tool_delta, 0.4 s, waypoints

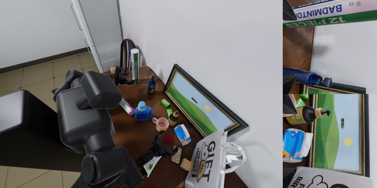R 212 759 205, 78 28 56, 58 1 -82, 108. L -70 732 749, 77 32 55, 59 -3 -81, 108. Camera 949, 0 80 60, 100 0 0

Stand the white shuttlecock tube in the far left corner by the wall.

L533417511534495491500
